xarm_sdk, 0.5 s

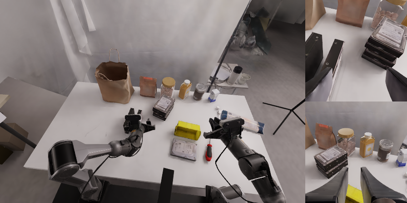R 250 -230 325, 91 27 -31, 29 -96 0, 16. L 319 102 168, 88 -9 -47, 0 -98 20, 65. Camera -117 25 871, 64 3 -77, 8 -100 2
right.set_servo_cartesian([250.2, -229.7, 325.2, 180.0, -71.8, 16.8])
right.set_gripper_position(133)
left.set_servo_cartesian([319.2, 101.7, 167.5, 157.3, -59.2, 19.8])
left.set_gripper_position(551)

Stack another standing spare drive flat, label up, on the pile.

right.set_servo_cartesian([250.3, -229.8, 325.1, 180.2, -71.8, 16.6])
left.set_servo_cartesian([274.5, 157.0, 76.4, 182.5, -63.4, -8.1])
left.set_gripper_position(435)
